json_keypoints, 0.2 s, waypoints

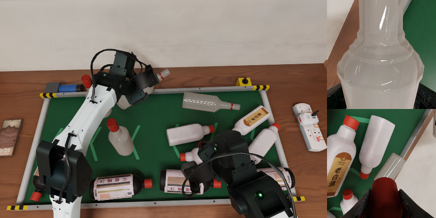R 278 -146 228, 63 23 -75, 57 52 64, 28. L 539 65 156, 47 -24 -85, -82 -46 -33, 67. Camera 78 -37 843, 48 1 -88, -1 -100 -2
{"right": {"points": [202.8, -173.8, 317.5, 264.2, -158.7, 212.7, 291.5, -133.9, 243.3]}, "left": {"points": [482.0, 92.8, 257.9, 503.1, 44.3, 141.7, 574.7, 84.8, 170.5]}}

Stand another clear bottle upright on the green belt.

{"right": {"points": [203.4, -173.2, 317.5, 272.3, -150.4, 221.4, 283.8, -140.1, 234.1]}, "left": {"points": [461.9, 115.1, 304.4, 507.7, 48.5, 212.7, 545.1, 72.0, 226.0]}}
